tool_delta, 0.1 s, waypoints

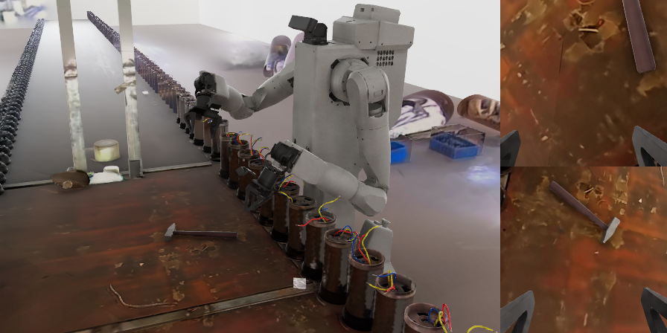R -181 543 1857, 0 81 -58, -83 -32 -45, 89. L 1 707 1538, -51 84 -19, 26 36 90, 89. Camera 864, 0 34 94, 100 0 0

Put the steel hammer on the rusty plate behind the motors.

R526537649520502474500 L501499498
